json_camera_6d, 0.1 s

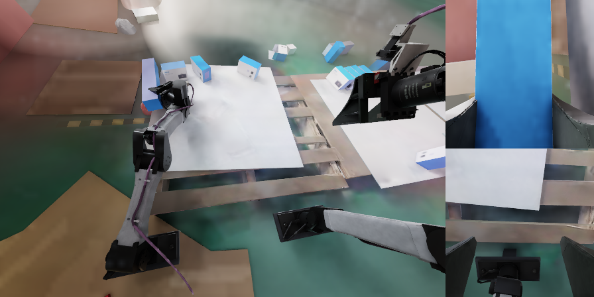R 353 -81 342, -14 -6 99, 99 -10 13, 87. L -351 -279 639, -81 -50 29, -1 51 86, 55. Camera 557, 7 -41 -91
{"right": {"position": [0.353, -0.081, 0.342], "rotation": [-0.088, -0.993, -0.076, 0.986, -0.097, 0.133], "gripper": 0.087}, "left": {"position": [-0.351, -0.279, 0.639], "rotation": [0.580, -0.697, 0.421, -0.010, 0.511, 0.860], "gripper": 0.055}}

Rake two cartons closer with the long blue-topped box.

{"right": {"position": [0.353, -0.081, 0.342], "rotation": [-0.087, -0.993, -0.076, 0.986, -0.097, 0.133], "gripper": 0.087}, "left": {"position": [-0.351, -0.284, 0.630], "rotation": [0.581, -0.709, 0.400, -0.005, 0.488, 0.873], "gripper": 0.013}}
